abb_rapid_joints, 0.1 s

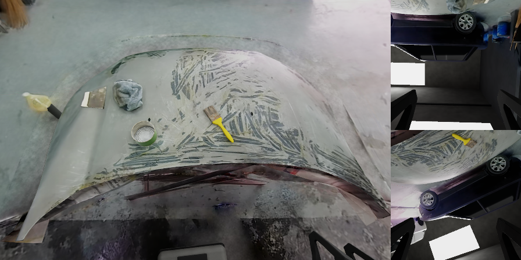R joints 45 90 134 -123 33 -34 -99, 324 -253 1389, 79 -1 -62, 32 86 39, 89. L joints 24 76 117 -132 18 -66 -84, 326 258 1388, 93 -1 -38, 0 100 -3, 89. Torso joints 705. Base. Camera 380 2 1797, 43 -7 -90, -10 -99 3
T_ROB_R: MoveAbsJ [44.8,90.1,134.3,-122.6,33.0,-33.6,-99.2], vmax, fine, tool0;
T_ROB_R: g_MoveTo 89.5;
T_ROB_L: MoveAbsJ [23.6,76.0,116.9,-132.3,18.4,-66.1,-84.2], vmax, fine, tool0;
T_ROB_L: g_MoveTo 89.0;
Set_torso [704.6];
Set_base [0.0,0.0,0.0];

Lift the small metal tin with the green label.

T_ROB_R: g_MoveTo 89.3;
Set_base [9.8,-0.8,0.0];
